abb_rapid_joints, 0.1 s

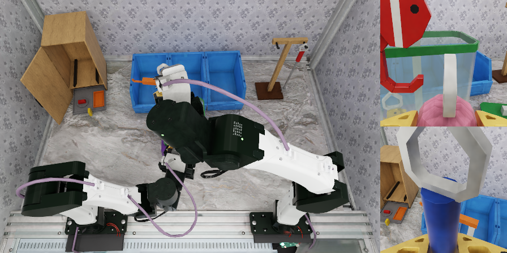R joints 80 95 122 -56 58 24, 202 44 472, 91 32 -26, 33 -94 3, 16. L joints -85 85 27 60 -69 0, 190 14 216, 97 -24 1, -24 -97 3, 38. Camera -153 -5 943, 49 0 -87, 0 -100 0
T_ROB_R: MoveAbsJ [80.3,94.8,121.6,-55.7,58.4,23.7], vmax, fine, tool0;
T_ROB_R: g_MoveTo 15.9;
T_ROB_L: MoveAbsJ [-84.6,84.9,26.9,60.2,-69.4,0.1], vmax, fine, tool0;
T_ROB_L: g_MoveTo 37.8;

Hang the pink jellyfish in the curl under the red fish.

T_ROB_R: MoveAbsJ [80.3,94.9,121.6,-55.6,58.3,23.5], vmax, fine, tool0;
T_ROB_R: g_MoveTo 0.0;
T_ROB_L: MoveAbsJ [-82.1,83.8,24.4,58.9,-64.9,0.0], vmax, fine, tool0;
T_ROB_L: g_MoveTo 32.6;
